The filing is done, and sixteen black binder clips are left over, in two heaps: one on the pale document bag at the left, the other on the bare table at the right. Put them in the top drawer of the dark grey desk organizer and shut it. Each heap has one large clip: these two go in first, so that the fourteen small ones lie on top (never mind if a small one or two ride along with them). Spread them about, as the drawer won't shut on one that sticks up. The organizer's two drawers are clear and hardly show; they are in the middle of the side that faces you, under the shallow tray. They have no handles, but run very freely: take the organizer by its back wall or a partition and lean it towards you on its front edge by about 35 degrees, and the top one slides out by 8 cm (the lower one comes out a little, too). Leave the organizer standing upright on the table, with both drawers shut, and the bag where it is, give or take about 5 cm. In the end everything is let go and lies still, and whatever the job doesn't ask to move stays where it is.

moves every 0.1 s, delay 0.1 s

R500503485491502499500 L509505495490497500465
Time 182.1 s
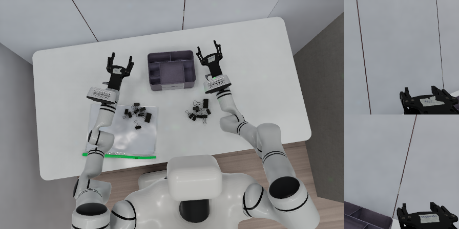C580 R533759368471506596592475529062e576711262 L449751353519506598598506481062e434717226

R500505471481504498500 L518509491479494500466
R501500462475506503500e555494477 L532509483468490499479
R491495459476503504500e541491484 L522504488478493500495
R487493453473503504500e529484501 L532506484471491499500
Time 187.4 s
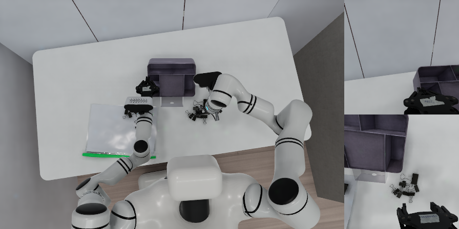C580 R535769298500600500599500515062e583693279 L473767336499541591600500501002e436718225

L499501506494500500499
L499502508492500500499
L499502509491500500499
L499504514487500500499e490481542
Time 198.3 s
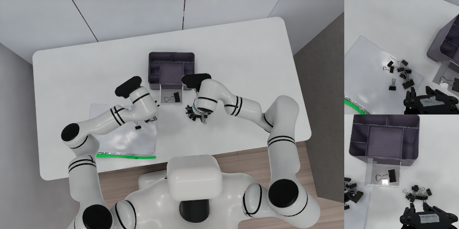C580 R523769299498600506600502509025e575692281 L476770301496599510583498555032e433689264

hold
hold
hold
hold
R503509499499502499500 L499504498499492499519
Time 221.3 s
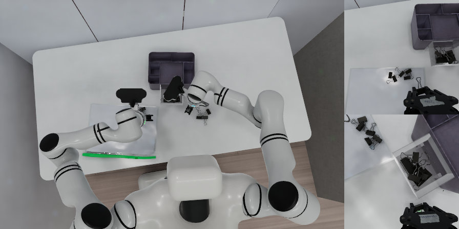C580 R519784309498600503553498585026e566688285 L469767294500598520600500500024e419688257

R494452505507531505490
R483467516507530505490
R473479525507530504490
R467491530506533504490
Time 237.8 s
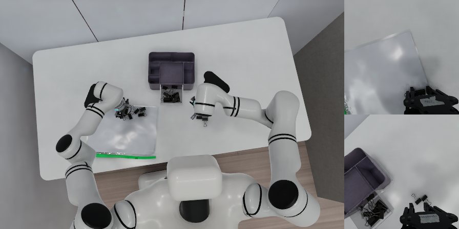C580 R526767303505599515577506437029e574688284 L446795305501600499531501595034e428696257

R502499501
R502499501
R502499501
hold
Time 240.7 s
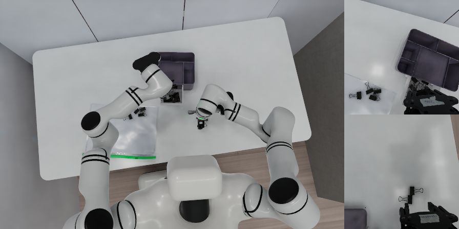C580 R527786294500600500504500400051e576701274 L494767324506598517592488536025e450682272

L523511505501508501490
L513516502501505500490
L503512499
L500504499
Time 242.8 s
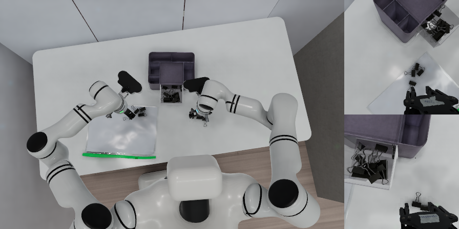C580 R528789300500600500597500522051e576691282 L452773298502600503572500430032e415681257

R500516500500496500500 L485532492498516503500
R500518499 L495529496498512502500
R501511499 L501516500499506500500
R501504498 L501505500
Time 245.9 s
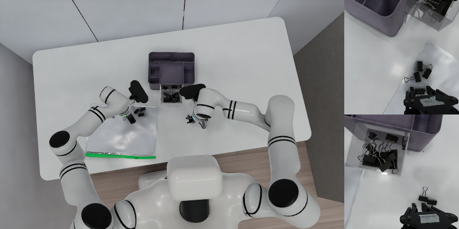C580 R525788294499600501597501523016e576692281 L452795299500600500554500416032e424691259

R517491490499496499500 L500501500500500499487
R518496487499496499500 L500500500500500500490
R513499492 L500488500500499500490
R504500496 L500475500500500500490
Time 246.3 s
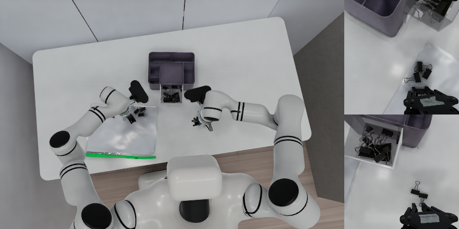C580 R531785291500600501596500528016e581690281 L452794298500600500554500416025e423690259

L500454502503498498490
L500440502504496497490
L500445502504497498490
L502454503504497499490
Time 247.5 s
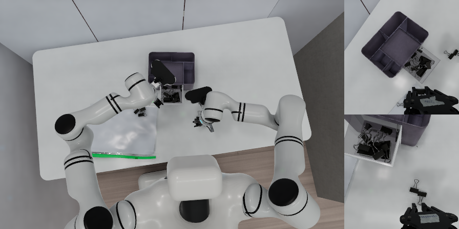C580 R531785290500600500596500528016e582690281 L485763312506599515568507427025e434679270

L537513512503497499490
L527521508502498498490
L513524502
L505522501501499500490
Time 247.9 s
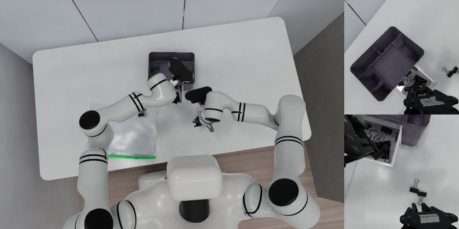C580 R531785290500600500596500528016e582690281 L498769317507598519571508430025e447681272

L501513500
L500505498
hold
hold
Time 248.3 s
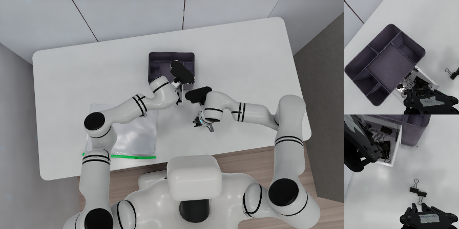C580 R531785290500600500596500528016e582690281 L499773317507598519571509430025e449684271

R500500500500500500531 L500501500500500499514
R500500500500500500531 L500501500500500499507
R508504509500497500520 L496492498499492499500
R515507517500494500500 L492483496498485499500
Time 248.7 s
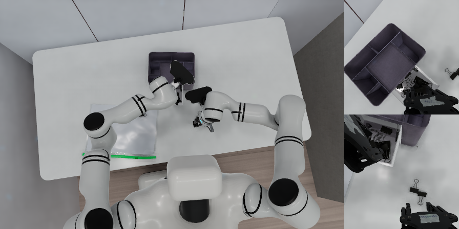C580 R531786290500600500595500530045e582690281 L499773317507598519573508433033e448684271

R515513515500497499500 L478483491497473499500
R508519507500498500500 L468486486496462498500
R502520501 L460493482495459498500
R501518500 L459498481495458497500
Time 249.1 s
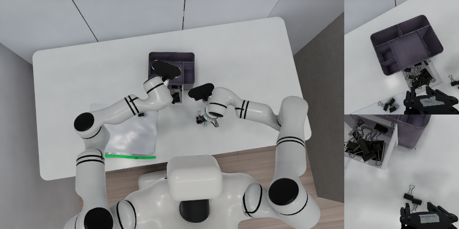C580 R535791295500600501594500535047e584691280 L489767312502599516596503473033e442683270

R500510500 L459503480495457497500
R500504500 L459506480495456497500
L465516483494457497500
L469525485494458497500
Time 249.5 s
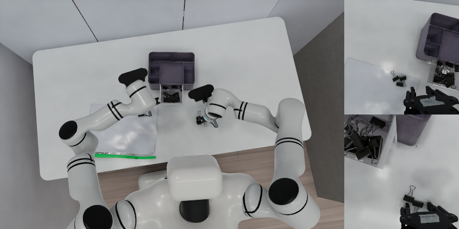C580 R536795295500600500594500535047e583693279 L474768305498600509593498538033e433687265

L480534488495459497500
L490538492495461497500
L499530495495471497500
L501521497497481498500
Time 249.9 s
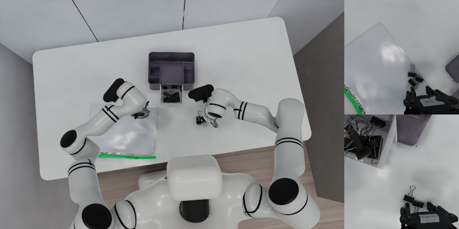C580 R536795295500600500594500535047e583693279 L466781302499600502556499583033e431695260

L502511499499491499500
L501504498
hold
hold
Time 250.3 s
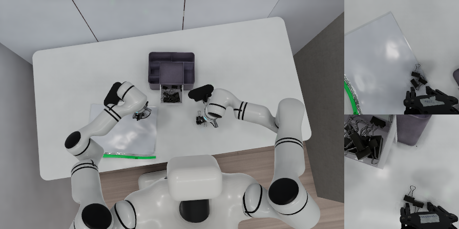C580 R536795295500600500594500535047e583693279 L466785301500600500546500589033e433697259

hold
R500500500500500500469 L490503504500499500515
R500501500500500500469 L481505509500499500515
R500501500500500500480 L476507510500499500509
R501501500500500500491 L478508510
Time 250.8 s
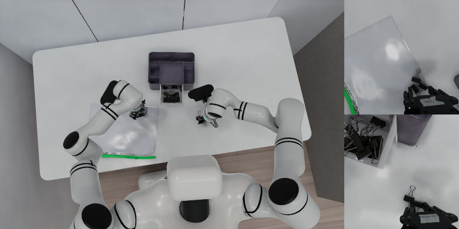C580 R535795295500600500594500535025e583693279 L462786304500600500546500589046e433696259

R501488499500500500491 L486513505
R500476499500500500491 L494517501
R498458502502496501495 L500518498
R496447505504491502500 L500516498
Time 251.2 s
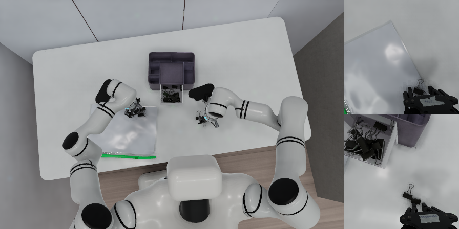C580 R535788294500600500593500536017e584690281 L457791306500600500545500589046e432697259

R488453510504490503500 L500509499
R500500500500500500500 L500500500
R500500500500500500500 L500500500
R501494496
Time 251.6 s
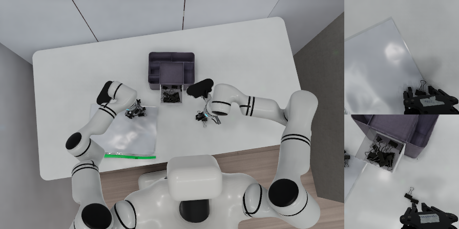C580 R533778296497600503590501543017e586684283 L457794305500600500545500589046e434698259

R496492505
hold
hold
R506510494499503499525 L500501500500500500469
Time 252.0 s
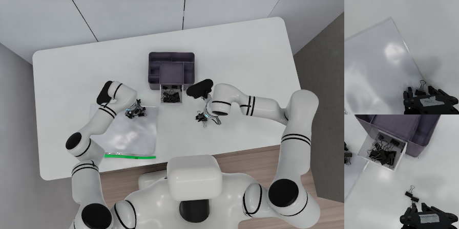C580 R533776296497600503590501544017e586684283 L457794305500600500545500589046e434698259

R510521488498506498525 L500502500500500500469
R510524483496507498515 L500502500500500500480
R508521485497506498500 L500501500500500500490
R505512493499503499500 L500490500500500500490
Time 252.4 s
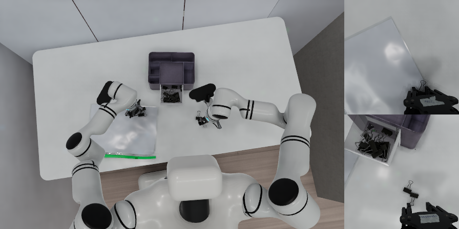C580 R536783292500600501593500537041e587687281 L457795305501600500545500589026e434698259

R501504496 L500480500500500500490
L506471503504513500490
L513467504507526500490
L521465504509533500490
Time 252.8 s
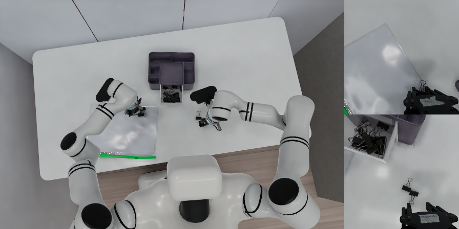C580 R537785291500600500593500536041e587689280 L459786306501600503557497582026e430695259

L525465505509536500490
L525467505509535500490
L522469506509531501490
L516477504506522500490
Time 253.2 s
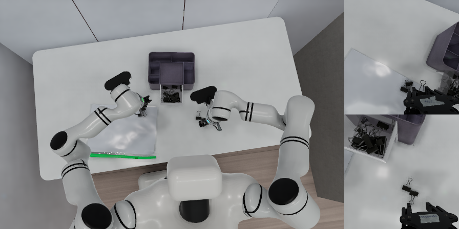C580 R537785291500600500594500535041e587689280 L469773308505599515590489543026e425691259

L511484503504515500490
L505492502502507500490
L503497501
hold
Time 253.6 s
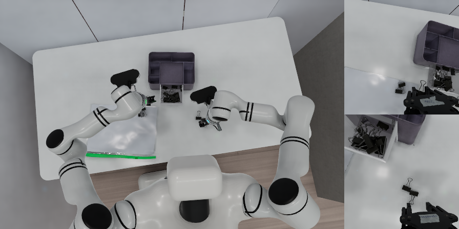C580 R537785291500600500593500536041e587689280 L473768309508598519596487525026e424688260

hold
hold
L516499504
L531499507
L553499509
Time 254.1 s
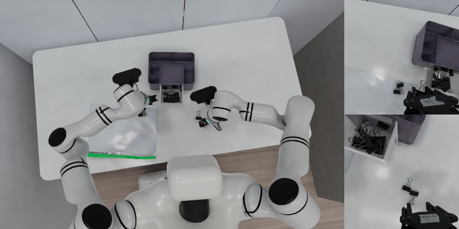C580 R537785291500600500593500536041e587689280 L477767310508598519596487526026e428688262

L565499512
L562501510
L549503509
L527512505
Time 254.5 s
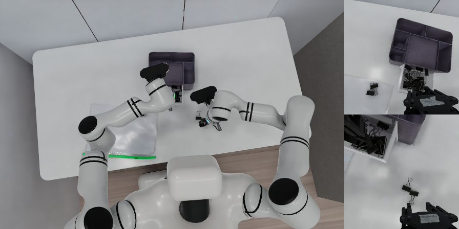C580 R537785291500600500593500536041e587689280 L499768315508598518596487525026e446687269

L514518502
L503514499
L502504499
hold
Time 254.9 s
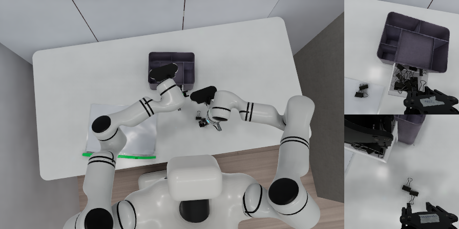C580 R537785291500600500593500536041e587689280 L505773316508598518596487525026e454688269

hold
L500500500500500501514
L500500500500500501506
L493494497
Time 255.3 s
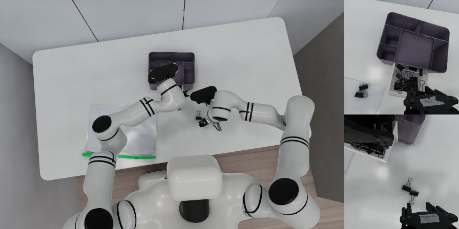C580 R537785291500600500593500536041e587689280 L505772316508598519596487525031e453688269

L485488495499498500500
R496505507500499500500 L464492487496495501500
R492509514500497500500 L448498480493493502500
R494514511 L436501476492491503500
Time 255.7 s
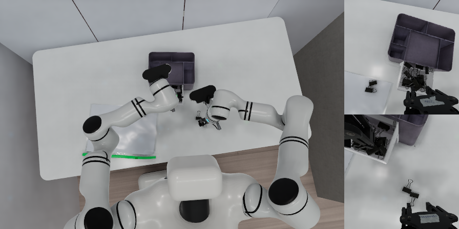C580 R536787293500600500593500537041e586689280 L496769312506599515595489529032e446687269

R497518504 L435501476493491502500
R500519500 L446504480494493502500
R501517499 L458506485495494502500
R501510499 L479520491496495501500
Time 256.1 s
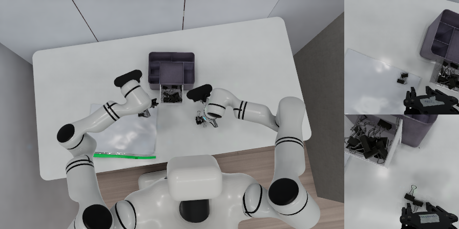C580 R535793295500600500592500538041e582692280 L473770303502600506592496540032e431689264

R501504499 L490534495495495501500
L498536496495496501500
L499531498496496501500
L501517498498497500500
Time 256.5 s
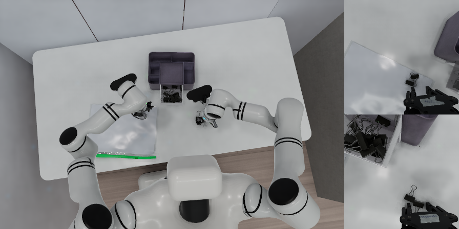C580 R535795295500600500593500538041e582693279 L468782301500600500589500545032e431692262

L501505499
hold
hold
hold
R500500500500500500475 L495503512
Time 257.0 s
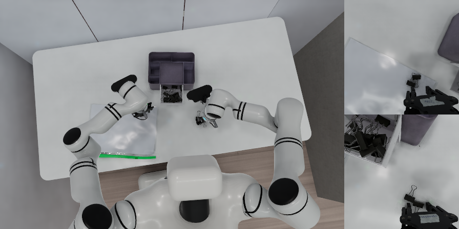C580 R535795295500600500593500538041e582693279 L469785301500600500588500547032e433693262

R500500500500500500475 L488506524
R500501500500500500485 L489512521
R500501500500500500491 L495517511
R500489500500500500491 L500519503
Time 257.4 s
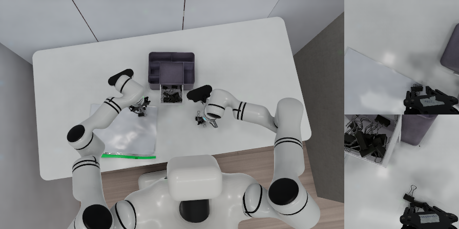C580 R535795295500600500593500538026e582692280 L465789308500600500588500547032e437693264

R500477500500501500491 L501519501
R498460503500517502494 L501511500
R497449504501533504500 L501503500
R490453512501533505500
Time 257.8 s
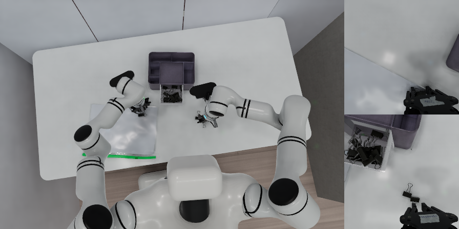C580 R534784294498600500598502519017e585689281 L465795308500600499588500547032e440694264

R500500500500500500500 L500500500
R500500500500500500500
R500494495498509500500
R497492505501503501500
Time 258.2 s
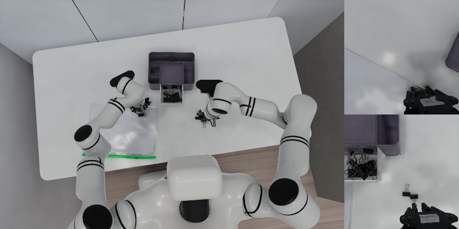C580 R533778295496600500600504502016e586688281 L465795308500600499588500547032e440694264

hold
hold
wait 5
R497509493500492499539 L500500500500500500482
R494519485500483498539 L500501500500500500482
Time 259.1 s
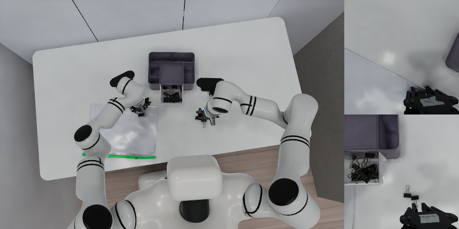C580 R533777295496600500600504503023e586687281 L465795308500600499588500547028e440694264

R491522481500482498526 L500501500500500500489
R493520484500485497507 L500501500500500500489
R496511491500491498500 L500488499500500500489
R498504497 L500474499
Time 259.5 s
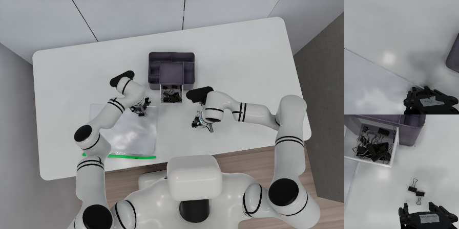C580 R531785289500600500597500524055e582690281 L465794308500600500588500547024e439694264

L500456501
L501445502
L509451509502505500490
L517462514504508500490
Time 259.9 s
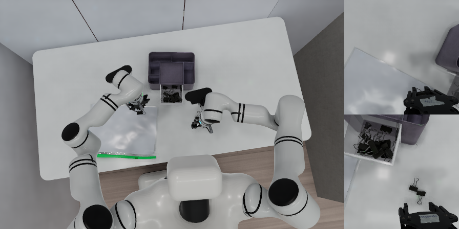C580 R531785289500600500597500526055e581691281 L465777308500600499588500547024e434688265

L534476521507515498490
L546485528510522498490
L552491530510523498490
L551493529510522499490
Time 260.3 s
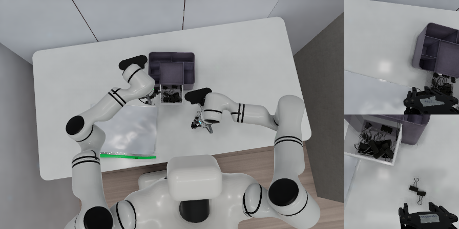C580 R530785289500600500597500526055e581691281 L479768318503599510597495524024e440684269

L537503522508517499490
L527512514505513499490
L511518506502506500490
L506519502
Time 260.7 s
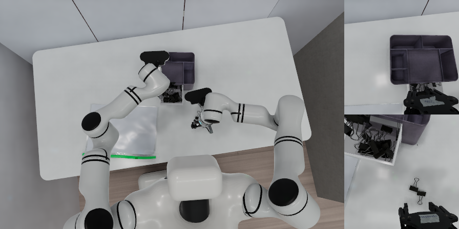C580 R530785289500600500597500526055e581691281 L492770326508598518600492500024e449683271

L501512500
L500505498
hold
hold
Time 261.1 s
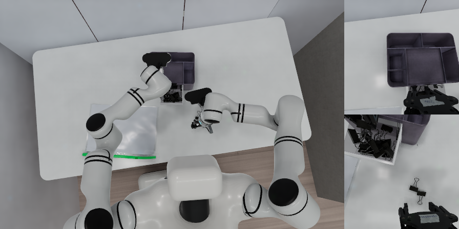C580 R530785289500600500597500526055e581691281 L493774326508598519600492500024e451685271

hold
hold
hold
hold
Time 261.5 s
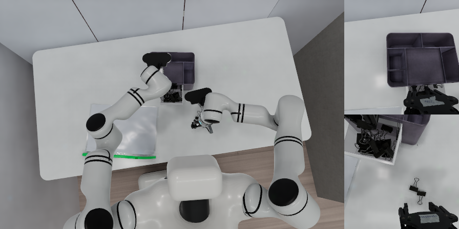C580 R530785289500600500597500526055e581691281 L493774326508598519600492499024e451685271

R496502511500502500500 L500500500500500500514
R493503521500503500500 L500500500500500500506
R491505524500505501500 L496490496499499500500
R492508522500505500500 L493480492
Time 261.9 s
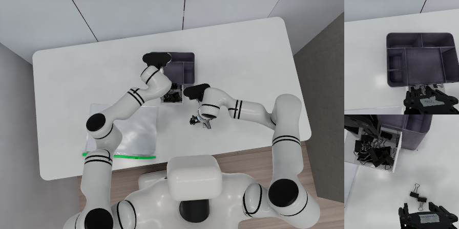C580 R529786294500600500597500524055e578691282 L493774326508598518600492500032e450685271

R496513513500503500500 L479479481497498501500
R498517504 L467484469495498502500
R501517499 L455493458494497503500
R501516499 L450498452493497503500
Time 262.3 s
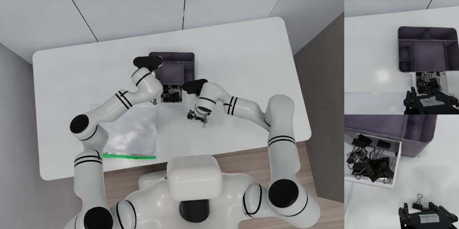C580 R527792299499600501598500521055e575692282 L484767316506599514600494503030e439684269

R501509499 L454508457493497503500
R501503499 L462515466495497502500
L475528475495497502500
L482538483495497502500
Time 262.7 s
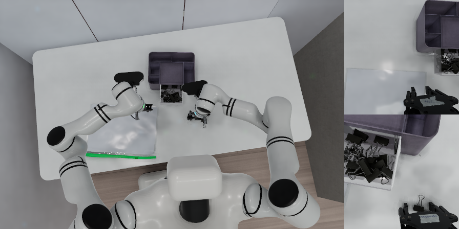C580 R527795299500600500598500521055e574694281 L467771300502600505600498508030e425687262

L493536491495498501500
L497531496496498501500
L501516500
L501504499
